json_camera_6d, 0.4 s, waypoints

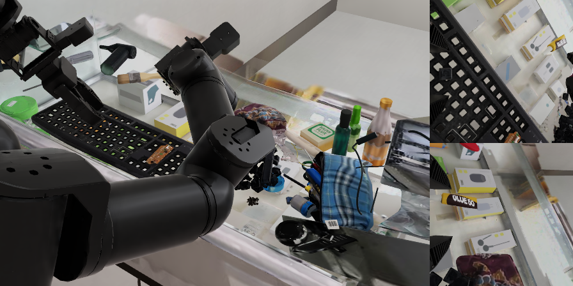R -24 -110 1187, 16 19 97, 65 72 -25, 58. L -261 -65 1134, 54 61 59, 22 57 -79, 54. Camera 667, 0 -81 -59
{"right": {"position": [-0.024, -0.110, 1.187], "rotation": [0.741, -0.672, 0.011, 0.653, 0.716, -0.246], "gripper": 0.058}, "left": {"position": [-0.261, -0.065, 1.134], "rotation": [0.813, -0.556, -0.170, 0.224, 0.569, -0.792], "gripper": 0.054}}

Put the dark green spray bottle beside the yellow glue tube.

{"right": {"position": [0.054, -0.083, 1.107], "rotation": [0.590, -0.793, -0.152, 0.721, 0.603, -0.343], "gripper": 0.057}, "left": {"position": [-0.311, -0.111, 1.113], "rotation": [0.760, -0.541, -0.359, 0.036, 0.587, -0.809], "gripper": 0.055}}
